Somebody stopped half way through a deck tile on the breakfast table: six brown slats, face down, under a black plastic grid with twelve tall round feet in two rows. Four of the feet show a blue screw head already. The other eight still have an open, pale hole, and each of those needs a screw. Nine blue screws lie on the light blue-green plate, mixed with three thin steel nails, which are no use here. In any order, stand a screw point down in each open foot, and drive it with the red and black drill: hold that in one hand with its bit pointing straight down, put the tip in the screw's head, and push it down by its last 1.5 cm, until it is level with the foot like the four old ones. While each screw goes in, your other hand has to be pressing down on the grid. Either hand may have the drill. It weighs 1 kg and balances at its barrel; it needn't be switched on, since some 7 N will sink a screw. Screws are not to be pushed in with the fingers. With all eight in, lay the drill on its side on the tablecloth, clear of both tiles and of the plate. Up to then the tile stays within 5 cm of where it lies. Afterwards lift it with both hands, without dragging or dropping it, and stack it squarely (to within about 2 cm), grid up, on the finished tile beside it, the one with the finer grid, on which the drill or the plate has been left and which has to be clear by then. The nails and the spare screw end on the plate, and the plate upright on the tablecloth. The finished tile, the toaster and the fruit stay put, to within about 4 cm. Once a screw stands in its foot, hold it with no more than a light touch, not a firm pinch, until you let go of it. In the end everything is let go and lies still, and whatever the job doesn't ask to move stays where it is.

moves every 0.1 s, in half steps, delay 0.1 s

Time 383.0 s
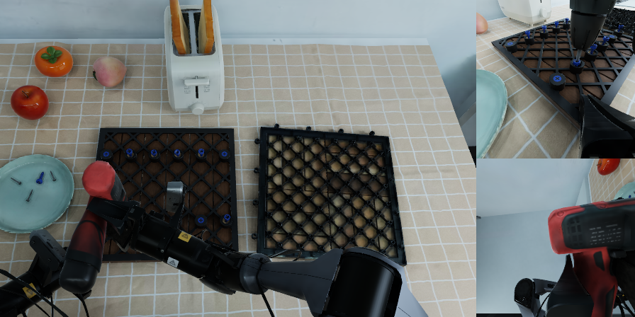C562 R452661312408494538490599493050 L443708310559547566574502433002

R498528496496498493490 L494520492491500505500
R498528496496498493490 L494520492491500505500
R498528496495498491490 L494520492491500505500
R498526496496498493490 L494520492491500505500
R498526496496500493490 L494520492491500505500
R498524496496500493490 L494520492491500505500
R499524498496500493490 L494520492491500505500
R499522498496500493490 L494520492491500505500
R499522498496500493490 L494520492491500505500
R500522500496500493490 L494520492491500505500
R500520500497500495490 L494520492491500505500
R500520500497500495490 L494520492491500505500
R500518500497500495490 L494520492491500505500
R500518500497500495490 L494520492491500505500
R501518502 L494520492491500505500
R500516500 L494520492491500505500
R500516500 L494520492491500505500
R500514500 L494520492491500505500
R500514500 L494520492491500505500
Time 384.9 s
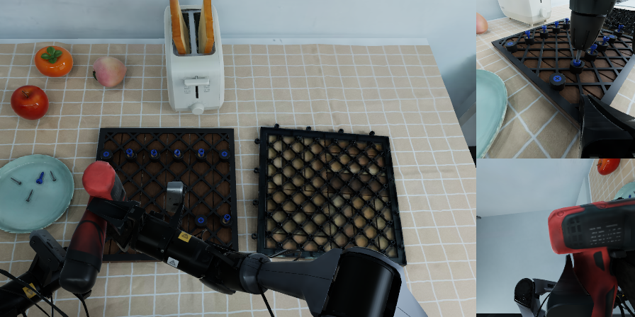C562 R452661312408494538490599493050 L443708310559547566574502433002

R500512500 L494520492491500505500
R502504499 L494520492491500505500
R502504499 L494520492491500505500
R502504499 L494520492491500505500
L494520492491500505500
L494520492491500505500
L494520492491500505500
L494520492491500505500
L494520492491500505500
L494520492491500505500
L494520492491500505500
R500470500 L494512494491500505500
R502438499501500502490 L494502494492500502500
R502402499 L495478496493498499500
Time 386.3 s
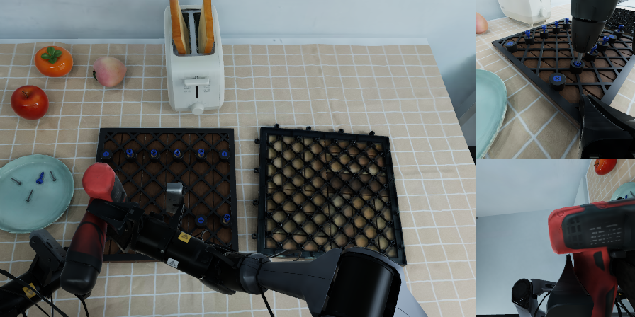C562 R452662312407497537493599492050 L443708309559547566574501433002

R500366500505500509490 L499454498496498497500
R497370499509500516490 L504432503503500496500
R496376497512498523490 L510416506511504494500
R496378497518498529490 L512426505512506496500
R495372498520498533490 L509442504510506497500
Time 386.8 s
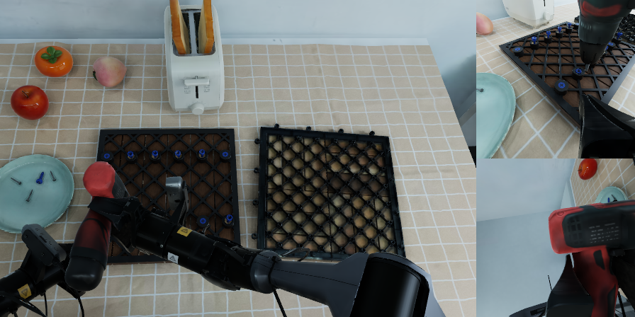C562 R454663313408513538506598482050 L442700309557550565576500435002

R492356498527498538490 L507462505508504498500
R490346498527498542490 L506474503505504497500
R490352498526498540490 L506480503506504499500
R492366498524498537490 L505482504506504499500
R496400497521498530490 L505484504508504498500
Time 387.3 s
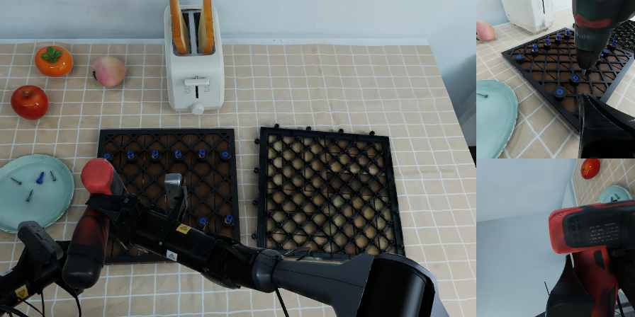C562 R453657313408508538502599485050 L443697309557549566576500435002

R500444496512498518490 L505484504508504498500
R501484497505500509490 L505484504506504499500
R500508500 L505486504506504499500
R499514503 L504492503
R499514503 L503496501
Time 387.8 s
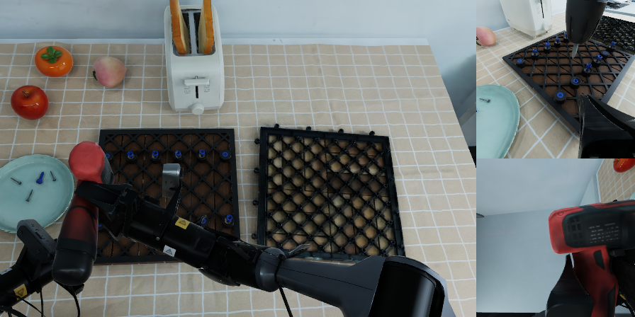C562 R452645312407494537491599494050 L443695309558547566575501433002

R502512504
R502508504
R501504502
hold
hold
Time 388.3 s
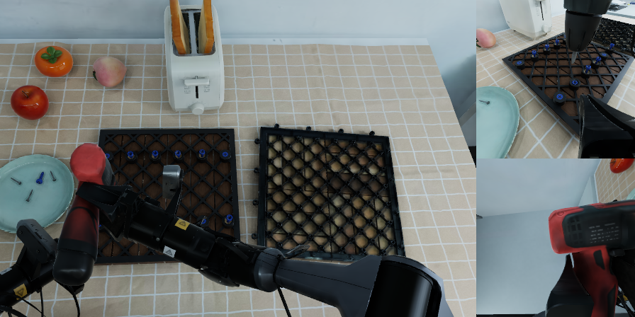C562 R452647313407495538491599493050 L443694309559547566574501433002

hold
R509502500500502500490 L504506503497506499500
R517506502500506500490 L508508507497512499500
R539516504498514501490 L519520519496530497500
R557520506498522501490 L532530526496544497500
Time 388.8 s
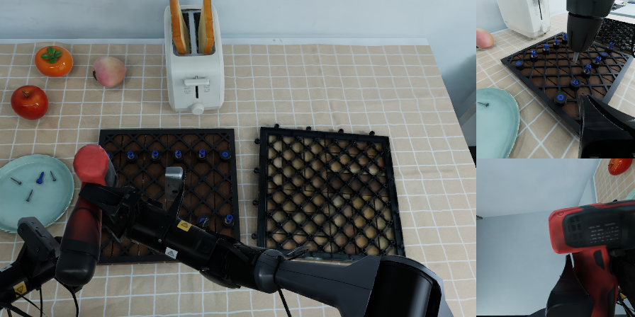C562 R454649313408495540492599493050 L444696311563547562570501429002

R561518508501524502490 L536534529499546498500
R557516508503524501490 L534532525502542499500
R535516506503516501490 L524534515502528499500
R518518499503508501490 L514536506500518500500
R506514494 L509540500500508500500
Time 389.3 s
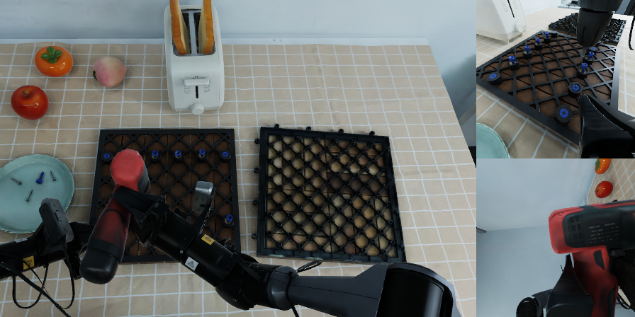C562 R464653315415495553491599493050 L449702316576546546552500414002

R499516494 L506540499
R497516495 L499540498498502505500
R497516495 L493536499496500509500
R497514495 L490534498495498512500
R497512495 L489532497493498513500
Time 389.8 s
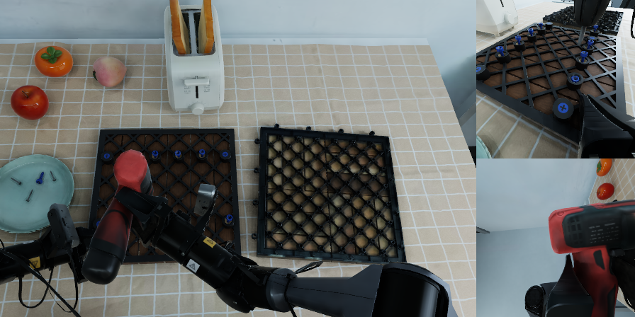C562 R464654315416493554489599495050 L449708315577547543548501412002

R497512495 L492528498494498510500
R497512495 L491526496493498508500
R497510495 L492526498493498508500
R497508495 L492526498493498508500
R498504496 L491526496493498508500
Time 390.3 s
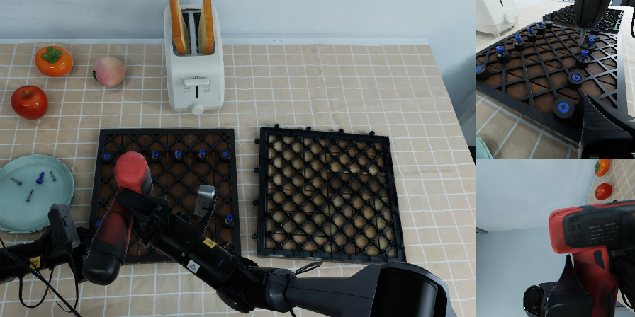C562 R464655314416494554490599494050 L449708316577548543548502412002

L491526496491498509500
L492524498493498508500
L492524498493498508500
L492524498493498508500
L492524498493498508500
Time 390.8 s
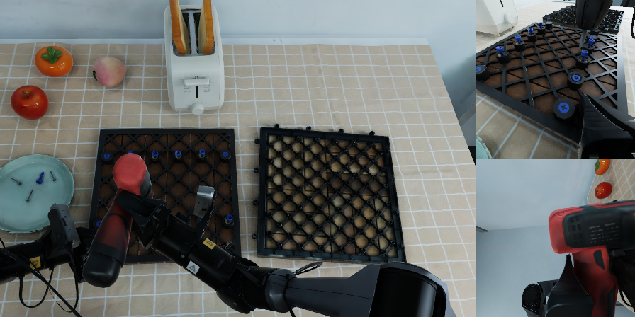C562 R464655314415495553490599495050 L449708316577547543548502412002

L491524496493498508500
L491524496493498508500
L492524498493498508500
L492524498493498508500
L492524498493498508500
L492524498493498508500
R504500498499500498490 L492524498493498508500
R509502495498500496490 L492524498493498508500
R512502496497500495490 L491524496493498508500
R514498497496500493490 L491524496493498508500
R511494499 L492524498493498508500
R506492499 L492524498493498508500
R504490498 L491524496493498508500
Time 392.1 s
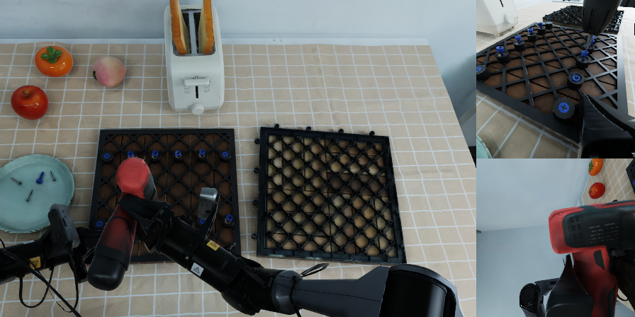C562 R466657313415499552494600492050 L449708316577547543548502412002

R504492500 L491524496493498508500
R504492500 L492524498493498508500
R503492501 L492524498493498508500
R503492501 L491524496493498508500
R501496502 L492524498493498508500
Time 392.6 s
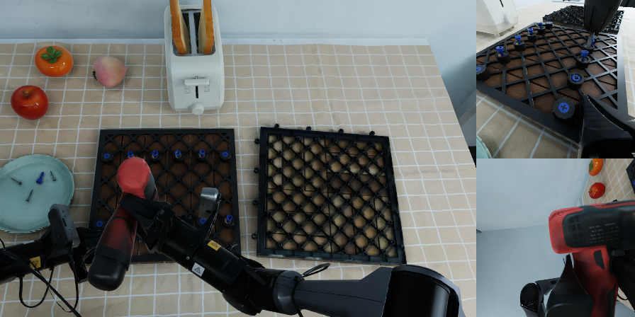C562 R466656313415499552494600492050 L449708316577547543548502412002

L492524498493498508500
L491524496493498508500
L491524496493498508500
L492524498493498508500
L492524498493498508500
R500502500 L491524496493498508500
R500506500 L492524498493498508500
R501512502 L492524498493498508500
R499518503 L492524498493498508500
R499526503497500499490 L491524496493498508500
R501532502 L491524496493498508500
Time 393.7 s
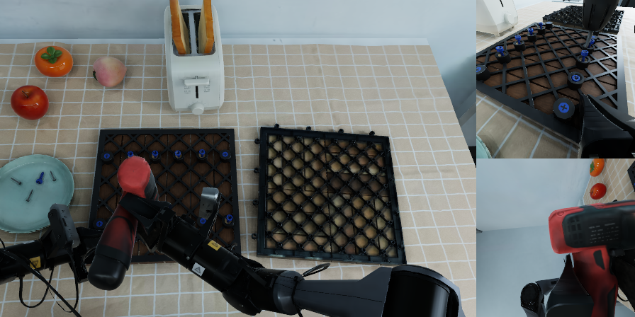C562 R466656313415499553494600493050 L449708316577547543548502412002

R502568499487498484490 L492524498493498508500
R504602495479496473490 L492524498493498508500
R503606494475496470490 L491524496493498508500
R507618492473498467490 L491524496493498508500
R508616494472498469490 L492524498493498508500
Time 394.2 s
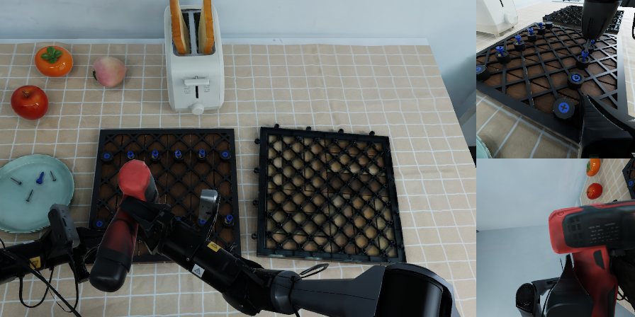C562 R466659313414501552496600492050 L449708316577547543548502412002

R509612495473498471490 L492524498493498508500
R509614495473500471490 L491524496493498508500
R509616495473500471490 L491524496493498508500
R508610494476500472490 L492524498493498508500
R508602494478500476490 L492524498493498508500
R506594494480500479490 L491524496493498508500
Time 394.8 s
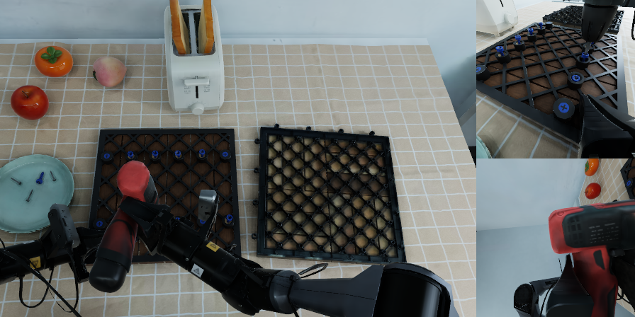C562 R466660313414502552497600492050 L449708316577547543548502412002

R507588496481500481490 L491524496493498508500
R508582498484500483490 L492524498493498508500
R506574499486500487490 L492524498493498508500
R506568499487500489490 L492524498493498508500
R504562498488500490490 L492524498493498508500
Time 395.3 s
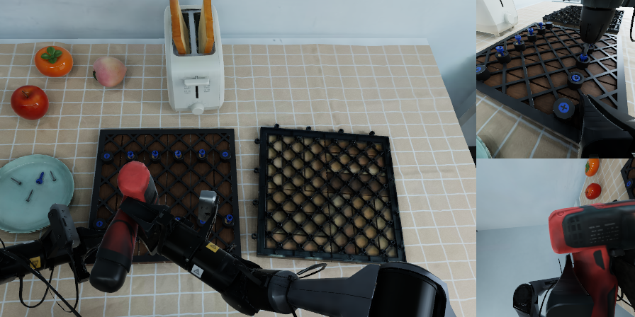C562 R466660313415500552496600493050 L449708316577547543548502412002

R503552496489500492490 L491524496493498508500
R503544496490500494490 L491524496493498508500
R504534498493500495490 L492524498493498508500
R504526498495500498490 L492524498493498508500
R502526499494500497490 L491524496493498508500
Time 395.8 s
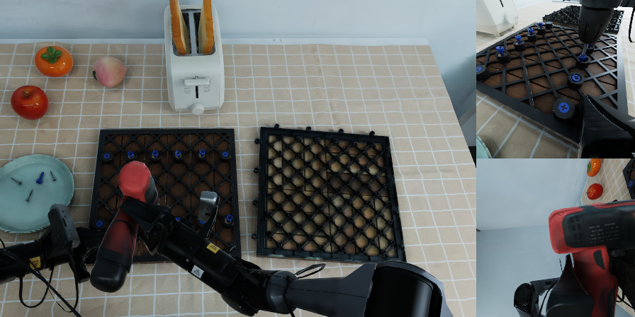C562 R466660313415499552495600494050 L449708316577547543548502412002

R502526499494500497490 L492524498493498508500
R502528499494500497490 L491524496493498508500
R502528499494500497490 L491524496493498508500
R502526499494500497490 L492524498493498508500
R502526499494500497490 L492524498493498508500
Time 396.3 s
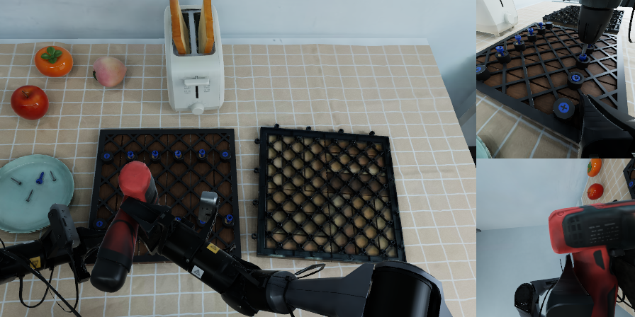C562 R466660313415498552494600494050 L449708316577547543548502412002

R502526499494500497490 L491524496493498508500
R502526499493500495490 L491524496493498508500
R500524500493500495490 L492524498493498508500
R500524500493500495490 L492524498493498508500
R500522500494500494490 L491524496493498508500
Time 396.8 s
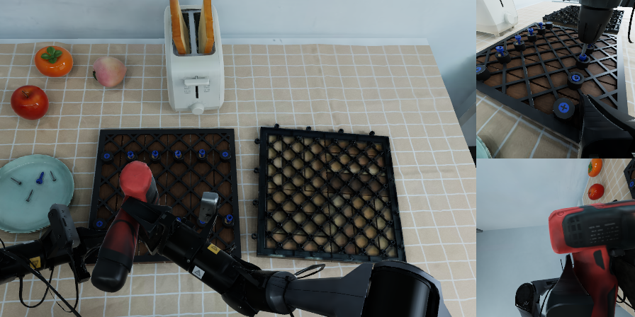C562 R466660313415497553493600494050 L449708316577547543548502412002

R499522498494500494490 L492524498493498508500
R499520498495500496490 L491524496493498508500
R499518498495500496490 L492524498493498508500
R499516498495498496490 L492524498493498508500
R500514500495498496490 L491524496493498508500
R500514500 L491524496493498508500
R500512500 L492524498493498508500
R499512498 L492524498493498508500
R499512498 L491524496493498508500
R501510497 L491524496493498508500
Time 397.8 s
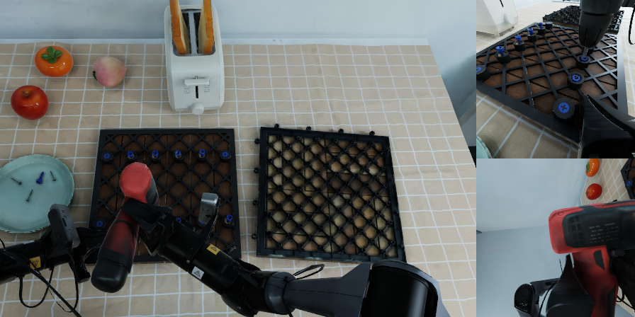C562 R466662313415499553494599492050 L449708316577547543548502412002

R502504499 L492524498493498508500
R502504499 L492524498493498508500
R502504499 L491524496493498508500
R502504499 L491524496493498508500
L492524498493498508500
L492524498493498508500
R502504499 L491524496493498508500
L491524496493498508500
L492524498493498508500
L492524498493498508500
R503470501500502500490 L491524496493498508500
R503434501503502501490 L491524496493498508500
R502400504 L492524498493498508500
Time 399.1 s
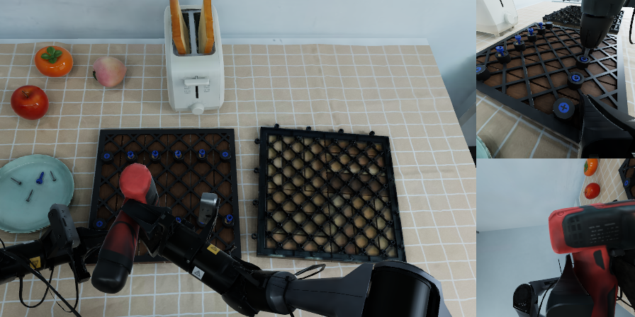C562 R466662313415501552496599491050 L449708316577547543548502412002

R500370504506502508490 L492524498493498508500
R498376505512502514490 L491524496493498508500
R495374507523502522490 L491524496493498508500
R492360511530504531490 L491524496493498508500
R490350512535504536490 L492524498493498508500
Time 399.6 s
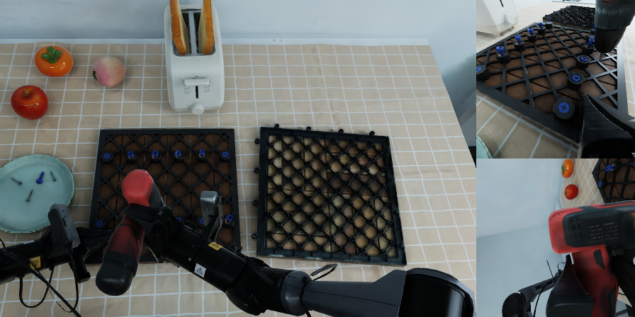C562 R468665311416520550510597477050 L449708316577547543548501412002

R491350514535504536490 L492524498493498508500
R491350514535504536490 L491524496493498508500
R492362511531504533490 L491524496493498508500
R496392509526504527490 L491524496493498508500
R499432507518504520490 L492524498493498508500
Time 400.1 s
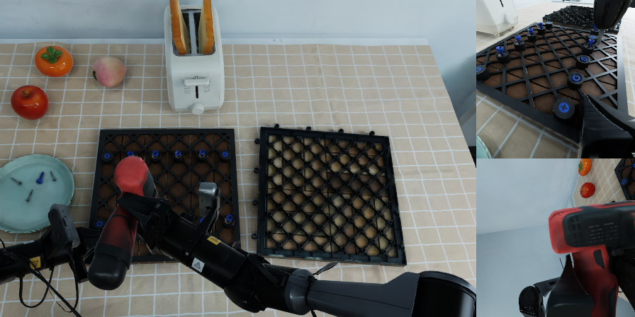C562 R466652312415507551500599486050 L449708316577547543548501412002

R502472504510502510490 L492524498493498508500
R508500502 L491524496493498508500
R513512502500502500490 L491524496493498508500
R534526500499504498490 L491524496493498508500
R555532500499506498490 L492524498493498508500
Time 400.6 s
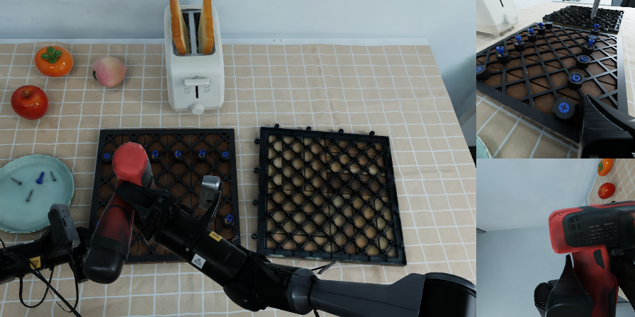C562 R467646313415498553493600493050 L449708316577547543548501412002

R564534502497508499490 L492524498493498508500
R565532506498510501490 L491524496493498508500
R546530505499508503490 L491524496493498508500
R530532505499506503490 L492524498493498508500
R515528503 L491524496493498508500
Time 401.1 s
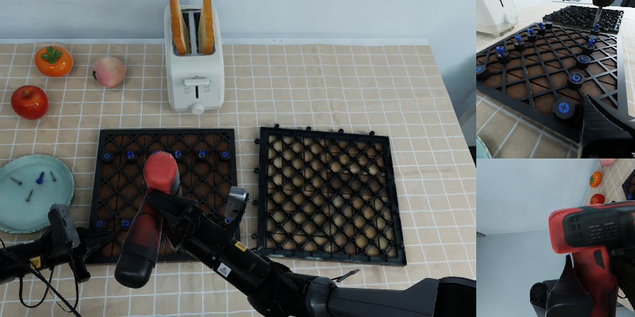C562 R477651313418499557494600494050 L449708316577547543548501412002

R508530502 L491524496493498508500
R504528503 L491524496493498508500
R503526501 L491524496493498508500
R503524501 L492524498493498508500
R503522501 L492524498493498508500
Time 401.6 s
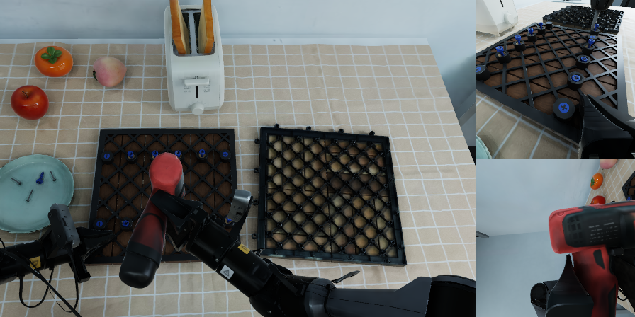C562 R478652313419496558492600495050 L449708316577547543548501412002

R503522501 L491524496493498508500
R503522501 L491524496493498508500
R502520499 L491524496493498508500
R502514499 L491524496493498508500
R500506500 L492524498493498508500
L492524498493498508500
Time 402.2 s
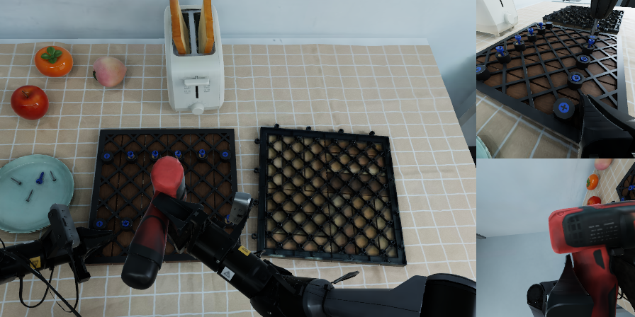C562 R479656313419499558493600493050 L449708316577547543548501412002

L492524498493498508500
L491524496493498508500
L491524496493498508500
L492524498493498508500
L492524498493498508500
R502502499 L491524496493498508500
R505506497 L491524496493498508500
R505512497 L491524496493498508500
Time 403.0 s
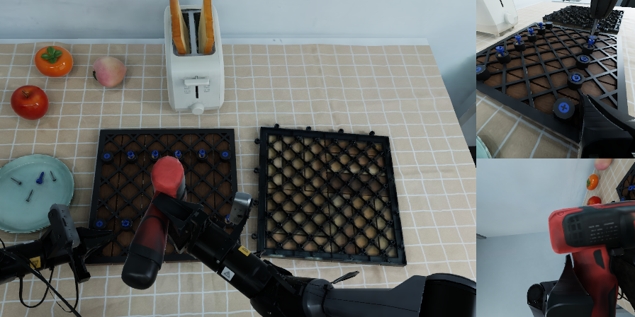C562 R479655313419498558493599493050 L449708316577547543548501412002

R504520495 L492524498493498508500
R503524496 L491524496493498508500
R501524497498498496490 L491524496493498508500
R501556493487496484490 L491524496493498508500
R502588492477496474490 L491524496493498508500
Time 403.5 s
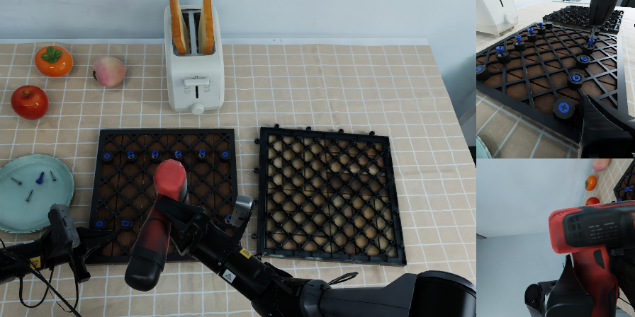C562 R479658313419499558493600493050 L449708316577547543548501412002

R504598491475496470490 L492524498493498508500
R508610489471498468490 L492524498493498508500
R509606491471498468490 L491524496493498508500
R509602491473498471490 L491524496493498508500
R509600491474500473490 L492524498493498508500
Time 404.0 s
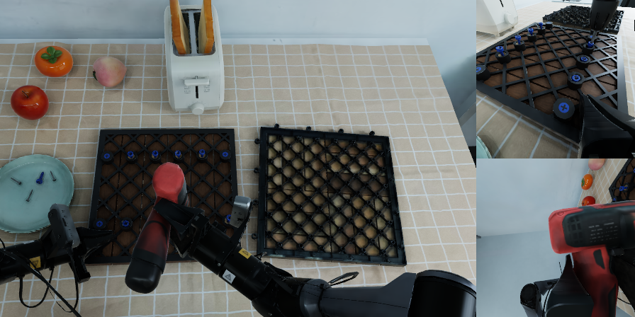C562 R479660313418501557496600492050 L449708316577547543548501412002

R509602491474500473490 L492524498493498508500
R510594493475500475490 L491524496493498508500
R511588494477500478490 L491524496493498508500
R509580495481500481490 L491524496493498508500
R509576495482500483490 L491524496493498508500
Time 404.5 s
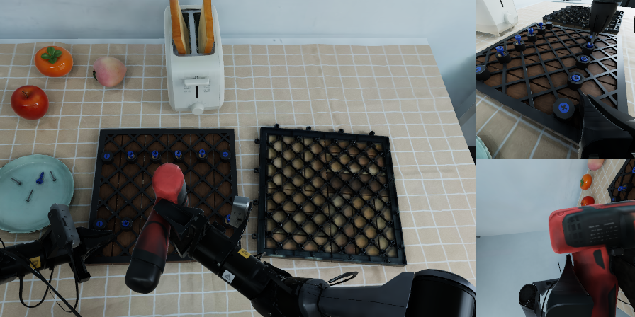C562 R479661313418502557497600492050 L449708316577547543548501412002

R508570498484500486490 L492524498493498508500
R508564498486502487490 L491524496493498508500
R508558498487502489490 L491524496493498508500
R506554499488500490490 L491524496493498508500
R506546499489500492490 L492524498493498508500
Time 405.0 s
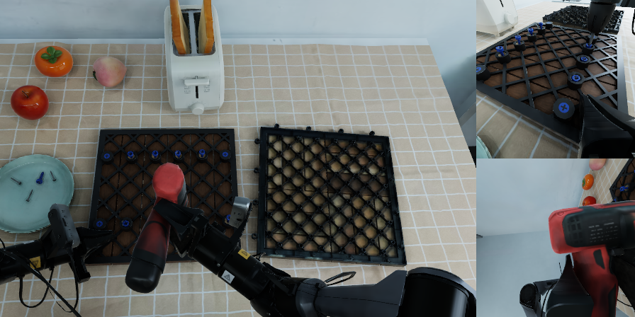C562 R479661313418500557495600493050 L449708316577547543548501412002

R506538499492502493490 L491524496493498508500
R504528500493502495490 L491524496493498508500
R504518500496500497490 L492524498493498508500
R504520500 L492524498493498508500
R504520500495502496490 L491524496493498508500
R504518500495502496490 L491524496493498508500
R504520500495502496490 L491524496493498508500
R504520500495502496490 L492524498493498508500
R504520500495502496490 L491524496493498508500
R504520500 L491524496493498508500
R503518501 L491524496493498508500
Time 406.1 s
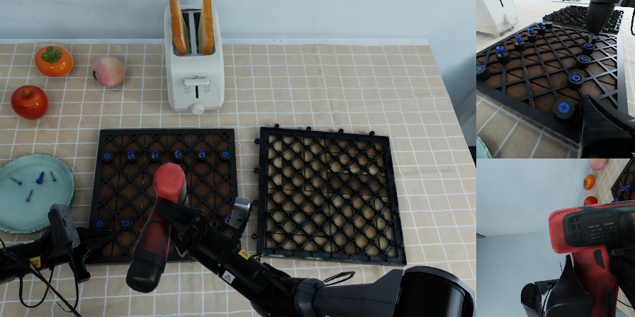C562 R479661313418498557493600493050 L449708316577547543548501412002

R503518501 L492524498493498508500
R503518501 L492524498493498508500
R502516499495500496490 L491524496493498508500
R500516500495498496490 L491524496493498508500
R500516500495498496490 L492524498493498508500
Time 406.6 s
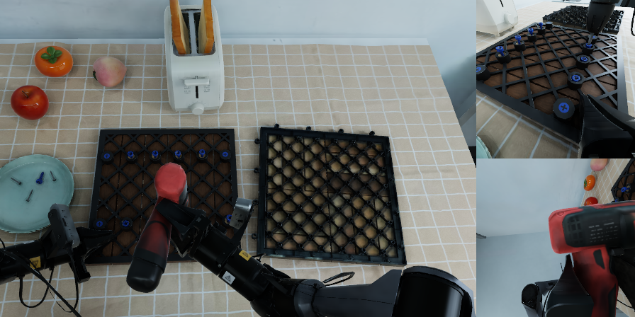C562 R479661313419498558493600493050 L449708316577547543548501412002

R500516500495500496490 L492524498493498508500
R500516500 L491524496493498508500
R500514500 L491524496493498508500
R500514500 L491524496493498508500
R500514500 L491524496493498508500
R500512500 L491524496493498508500
R500512500 L492524498493498508500
R500512500 L492524498493498508500
R500512500 L491524496493498508500
R500510500 L491524496493498508500
R500510500 L492524498493498508500
R500510500 L492524498493498508500
R500510500 L491524496493498508500
R500508500 L491524496493498508500
R500508500 L492524498493498508500
R500508500 L491524496493498508500
L491524496493498508500
L492524498493498508500
R502466499 L492524498493498508500
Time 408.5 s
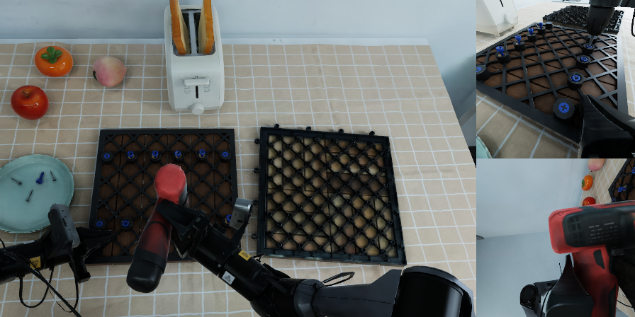C562 R479662313418499558494599492050 L449708316577547543548501412002

R503432501504500503490 L491524496493498508500
R503398501505500504490 L491524496493498508500
R502368499509500509490 L491524496493498508500
R502376499514500513490 L491524496493498508500
R497374504523502522490 L491524496493498508500
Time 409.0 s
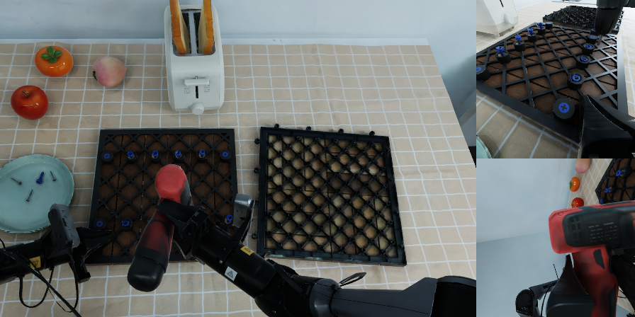C562 R481663313419515557505598481050 L449708316577547543548501412002

R495362507533502532490 L492524498493498508500
R492352511535502536490 L492524498493498508500
R492350511536502537490 L491524496493498508500
R494352510538502537490 L491524496493498508500
R493364508534502534490 L491524496493498508500
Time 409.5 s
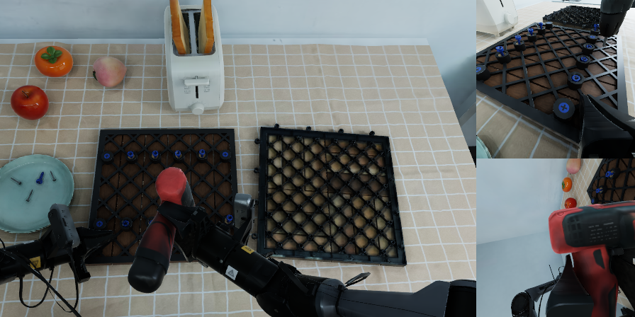C562 R481662312419518556507598479050 L449708316577547543548501412002

R498396505529502528490 L491524496493498508500
R500434504519502519490 L492524498493498508500
R502464504511502512490 L492524498493498508500
R496474509507504510490 L491524496493498508500
R491476516508504507490 L491524496493498508500
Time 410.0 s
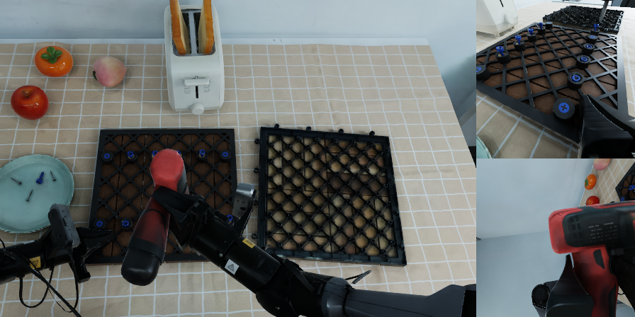C562 R480649313418504557497599489050 L449708316577547543548501412002

R474482537506508503490 L491524496493498508500
R461490555504512503490 L491524496493498508500
R449496570502516499490 L492524498493498508500
R445502579501518497490 L491524496493498508500
R442504583499518498490 L491524496493498508500
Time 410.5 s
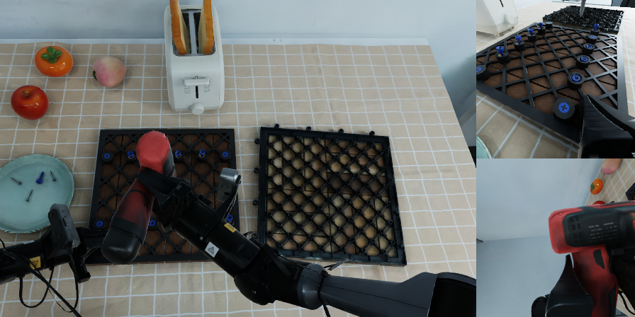C562 R472648322421502562496600492050 L449708316577547543548501412002

R442504586500516500490 L491524496493498508500
R441502584501514502490 L491524496493498508500
R442500583501514502490 L491524496493498508500
R441498581502514504490 L491524496493498508500
R443494580503512505490 L491524496493498508500
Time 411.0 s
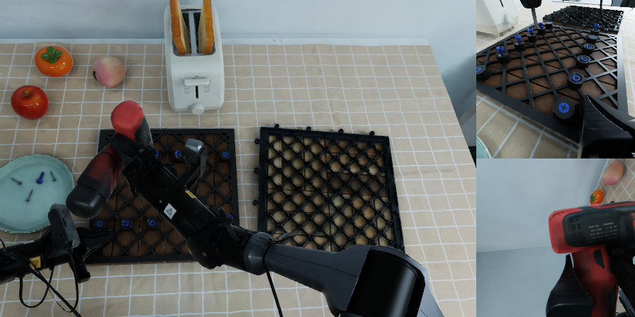C562 R458652340429504570497600491050 L449708316577547543548501412002

R450492572504510507490 L492524498493498508500
R454490563504508507490 L491524496493498508500
R471494543504506507490 L491524496493498508500
R482498526503504505490 L491524496493498508500
R492498511503502505490 L492524498493498508500
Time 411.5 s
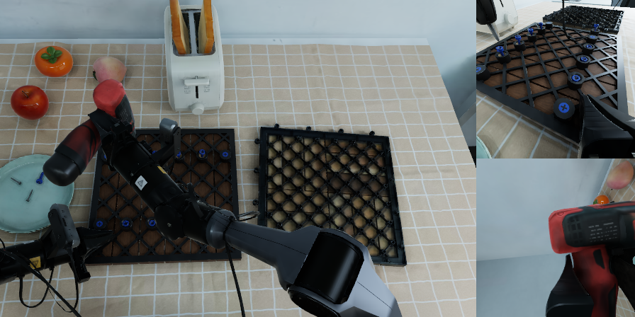C562 R449656352432503573495600492050 L449708316577547543548501412002

R497492504505502504490 L491524496493498508500
R501482502506502506490 L491524496493498508500
R502476499504500507490 L491524496493498508500
R502476499504500507490 L491524496493498508500
R502476499504500507490 L491524496493498508500
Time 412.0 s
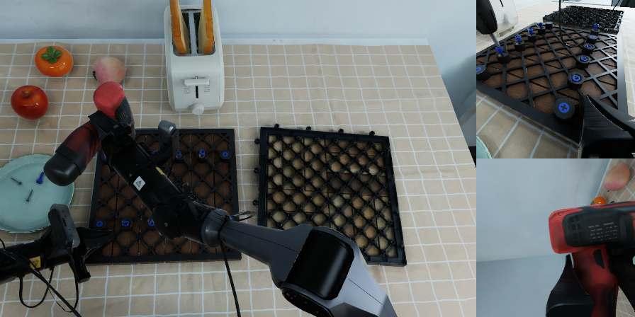C562 R448659353433503574496600492050 L449708316577547543548501412002

R501476497503500505490 L491524496493498508500
R501476497505500504490 L491524496493498508500
R501478497505500504490 L491524496493498508500
R501478497 L491524496493498508500
R501480497 L492524498493498508500
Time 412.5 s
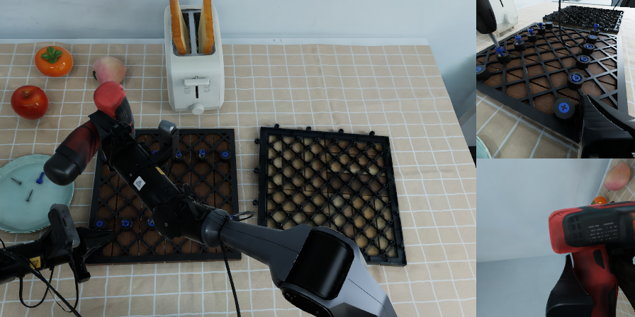C562 R448658353433502574495600492050 L449708316577547543548501412002

R499484498 L491524496493498508500
R499486498 L491524496493498508500
R499490498 L491524496493498508500
R499494498 L491524496493498508500
L491524496493498508500
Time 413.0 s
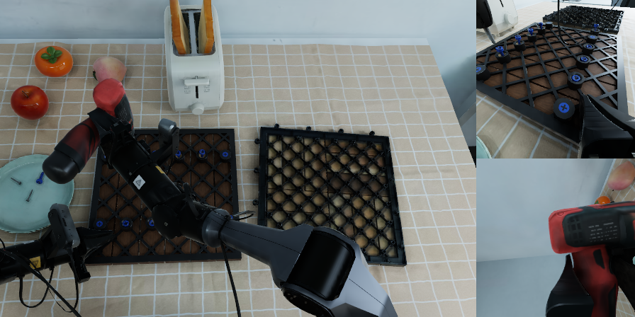C562 R448656353433501574493600493050 L449708316577547543548501412002

L492524498493498508500
L491524496493498508500
L491524496493498508500
R501504497 L491524496493498508500
R504508495 L491524496493498508500
R506514494 L491524496493498508500
R506522494 L491524496493498508500
R504526495 L492524498493498508500
